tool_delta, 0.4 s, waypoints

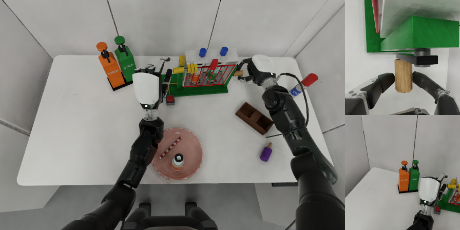R 305 640 478, -28 91 30, -8 -34 94, 21, tips 6 128 182, 7 172 177, 0 118 110, -25 125 117, -49 124 113. L 0 491 394, 44 17 88, -15 -95 26, 29, tips 4 125 189, 4 172 185, 10 119 114, 34 124 118, 58 125 113. Camera 717, 3 92 40, 100 -3 0

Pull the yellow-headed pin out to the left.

R500500500500500500487i500499500 L489501506499500500506t500500500i500499500m500500500
